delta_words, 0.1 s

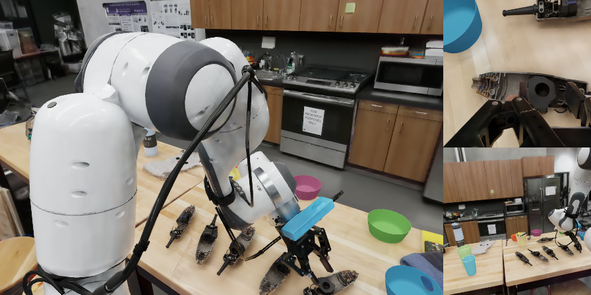R 222 611 525, 50 76 -41, -80 23 -55, 46. Camera 676, -2 43 90, 100 4 0

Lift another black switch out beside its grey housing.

R right 4 down 13 near 2 ccw 1 close 1
